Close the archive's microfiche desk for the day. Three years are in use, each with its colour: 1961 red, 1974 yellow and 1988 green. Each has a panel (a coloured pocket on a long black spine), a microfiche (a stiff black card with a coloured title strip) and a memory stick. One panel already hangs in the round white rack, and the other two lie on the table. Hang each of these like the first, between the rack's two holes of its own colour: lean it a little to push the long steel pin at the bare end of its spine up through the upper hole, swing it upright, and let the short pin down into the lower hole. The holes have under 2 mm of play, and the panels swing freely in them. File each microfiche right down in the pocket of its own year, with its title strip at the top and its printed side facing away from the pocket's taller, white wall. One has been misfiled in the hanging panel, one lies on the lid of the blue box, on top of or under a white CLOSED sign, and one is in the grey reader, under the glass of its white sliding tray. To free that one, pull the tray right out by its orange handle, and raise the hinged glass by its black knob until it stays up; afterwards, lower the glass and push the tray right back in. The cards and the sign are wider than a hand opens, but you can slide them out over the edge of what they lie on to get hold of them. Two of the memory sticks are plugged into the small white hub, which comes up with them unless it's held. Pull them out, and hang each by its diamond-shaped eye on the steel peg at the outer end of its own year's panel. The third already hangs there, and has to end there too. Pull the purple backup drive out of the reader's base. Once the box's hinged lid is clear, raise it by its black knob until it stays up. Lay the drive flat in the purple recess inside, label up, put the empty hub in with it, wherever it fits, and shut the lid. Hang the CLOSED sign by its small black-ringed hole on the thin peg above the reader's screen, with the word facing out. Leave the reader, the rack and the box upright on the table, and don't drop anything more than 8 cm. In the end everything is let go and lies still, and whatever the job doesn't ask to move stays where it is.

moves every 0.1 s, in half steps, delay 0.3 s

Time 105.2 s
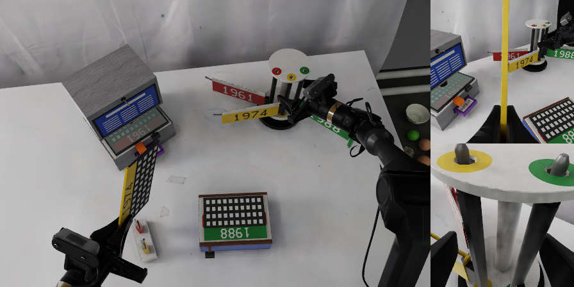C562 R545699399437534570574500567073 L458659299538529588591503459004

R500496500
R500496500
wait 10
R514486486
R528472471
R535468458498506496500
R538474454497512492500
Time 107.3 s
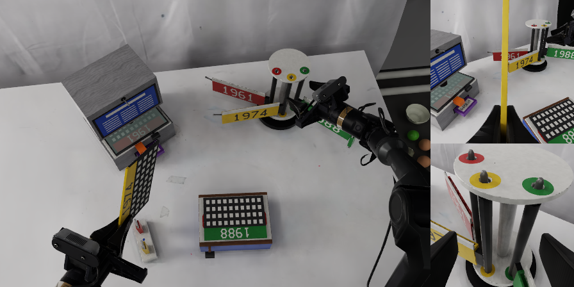C562 R549692391445538575580498560073 L458659299538529588591503459004

R395500519469546488460
R380494524464534498460
R374508511455522503460
R376520507453504502473
R384522512458492501492
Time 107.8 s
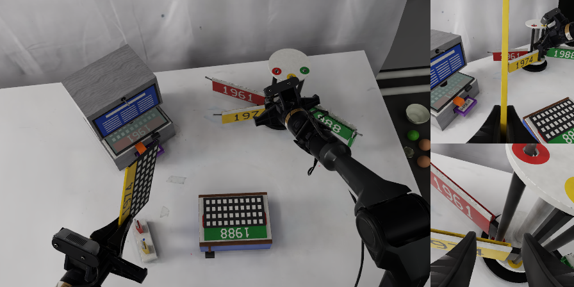C562 R531696390480558579595492530033 L458659299538529588591503459004

R417538516470484498500
R448552516482482496500
R477566509491488495500
R493570505495492495500
R500548502
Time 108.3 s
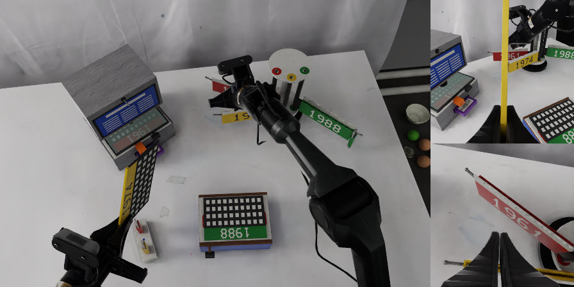C562 R507696395478574563595503530000 L458659299538529588591503459004

R502530504
R505518495
R508514485
R512514465496502498500
R514506451496502498500
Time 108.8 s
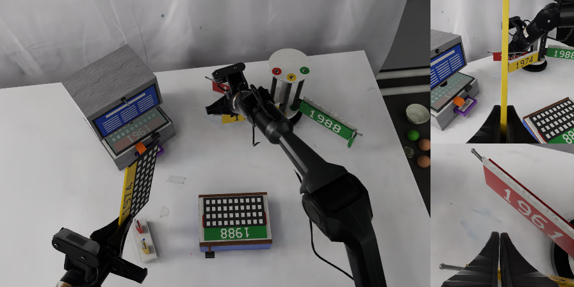C562 R505705395477577560594502534000 L458659299538529588591503459004

R519504444497504496500
R519504440495502495500
R525506441495504495500
R529508443495504495500
R535508448495506495500
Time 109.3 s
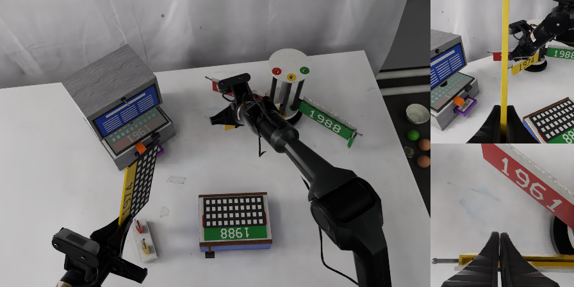C562 R508707386479579557595503532000 L458659299538529588591503459004

R538508450495506495500
R542508453495508495500
R546508455495508495500
R549508462495510495500
R552508466495510495500
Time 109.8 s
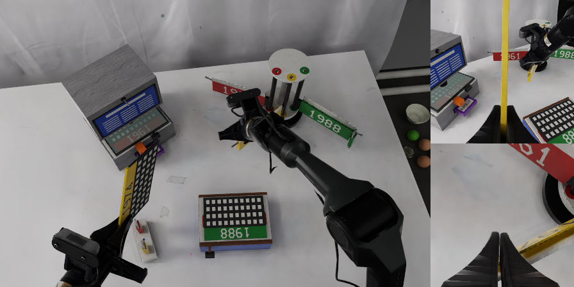C562 R515707374483583554596503527000 L458659299538529588591503459004

R560508473494512497500
R565510478492514497500
R567510482492516497500
R566510484492518497500
R568510486491518495500
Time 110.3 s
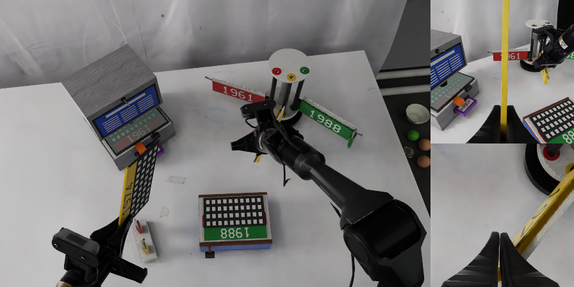C562 R524708366488585551598502520000 L458659299538529588591503459004

R570512488491518495500
R563512492491516495500
R553512492491514495500
R545510493493514495500
R543510495492512497500
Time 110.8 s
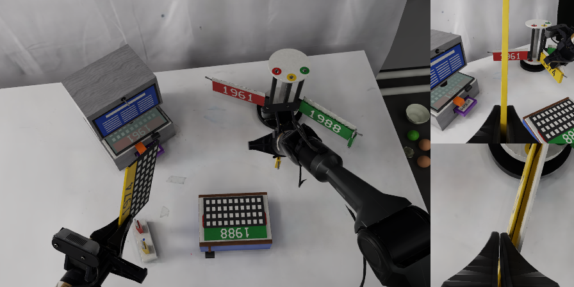C562 R536708364493587549600503508000 L458659299538529588591503459004

R541510497492512497500
R541510497492512497500
R527510495494508497500
R517508496494504497500
R511508495
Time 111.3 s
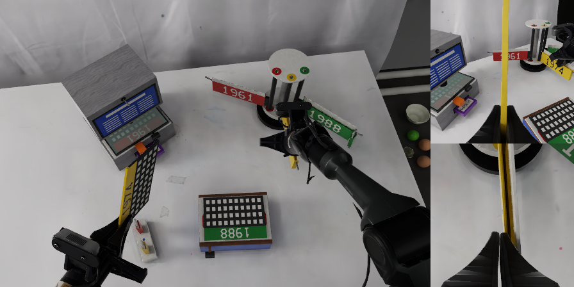C562 R543709364498589546600503499000 L458659299538529588591503459004

R511508495
R508506497
R508506497
R506506497
R504504498
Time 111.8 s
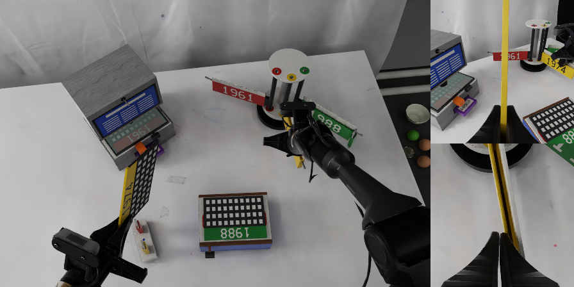C562 R545709364499589545600503497000 L458659299538529588591503459004

R502504500
hold
hold
hold
hold
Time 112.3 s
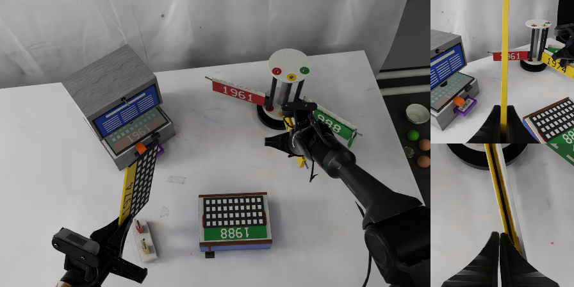C562 R546710364500590544600502496000 L458659299538529588591503459004

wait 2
R492482497
R482464496
R464448512502496502500
R448438530505490505500
R416454558511478509500
R392480578513470510500
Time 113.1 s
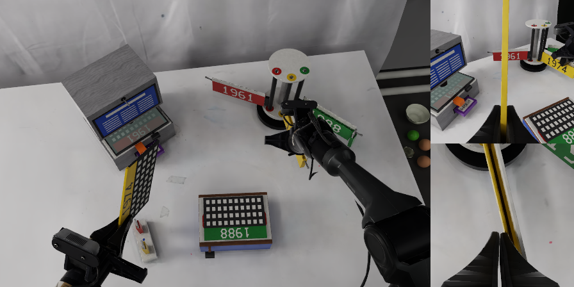C562 R545708364501590543600501496000 L458659299538529588591503459004

R377496588515466512500
R370498593519464512500
R370492595527464513500
R370490595531464514500
R378484594537466513500
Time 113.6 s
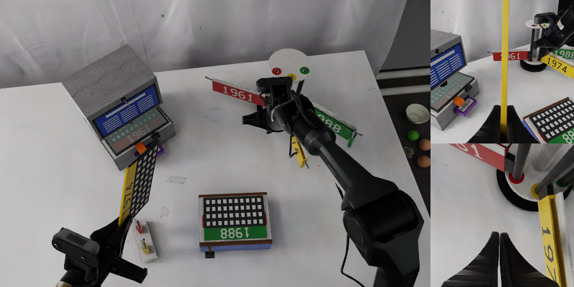C562 R528701378488587549599507511000 L458659299538529588591503459004

R386478593539468511500
R423472601543476509500
R456466610543482509500
R496472600537490507500
R529480592532498502500
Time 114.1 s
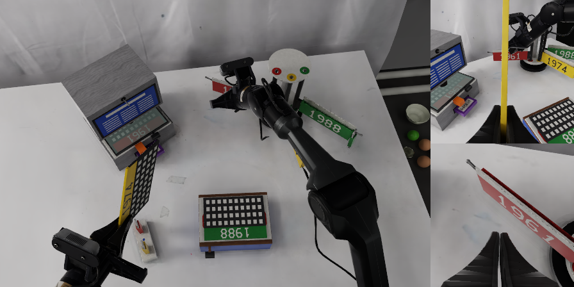C562 R505702398470574560593509535000 L458659299538529588591503459004

R544488572524502499500
R541490557520502498500
R522486535514500500500
R506484519510500501500
R495482507508500503500
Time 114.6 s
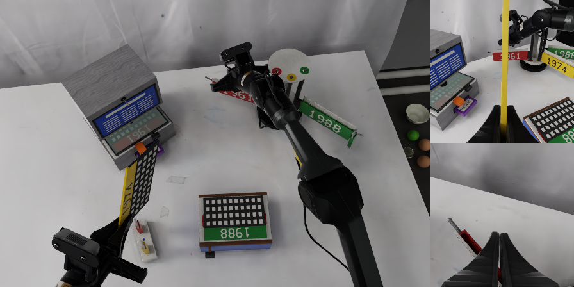C562 R506701416465560572591503542000 L458659299538529588591503459004

R492482503506498503500
R492484503506498503500
R494484503506500503500
R494486501
R496490502
